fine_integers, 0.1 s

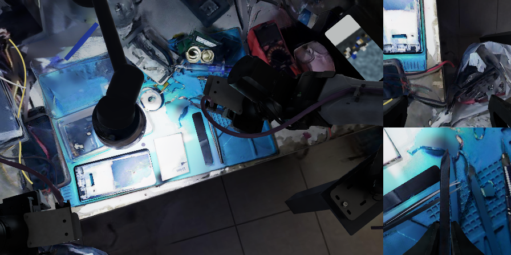R 285 -142 51, 37 30 -88, 62 -78 -1, 10. L 283 261 134, -9 -23 -97, -92 38 -1, 71. Camera 141 52 875, 19 -14 -97, -58 -82 0
28537,-14240,5141,-27283,-9488,-6984,968,28272,26075,13431,16267,-24435,2106,7090

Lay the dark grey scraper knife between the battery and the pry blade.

28667,-12544,5601,-29048,-5210,-7715,348,28274,26078,13436,16271,-24443,2109,7034
